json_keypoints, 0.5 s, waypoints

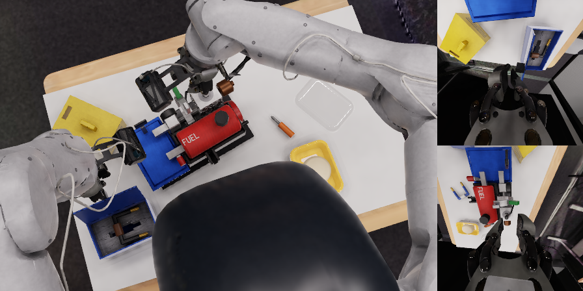R 475 -21 250, -1 27 -96, 97 23 5, 28. L 348 212 181, 2 -2 -100, -98 -19 -2, 0. Camera 140 21 1270, 19 -6 -98, -29 -96 0
{"right": {"points": [476.8, -53.2, 365.0, 451.8, -26.3, 248.3, 498.6, -15.1, 250.8]}, "left": {"points": [345.6, 215.0, 301.0, 338.6, 210.6, 180.9, 358.2, 214.3, 181.3]}}

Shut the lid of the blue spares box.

{"right": {"points": [467.1, -67.8, 366.2, 443.7, -40.8, 249.1, 490.6, -29.5, 252.3]}, "left": {"points": [352.7, 214.5, 290.4, 343.3, 212.8, 170.4, 363.1, 215.2, 170.5]}}
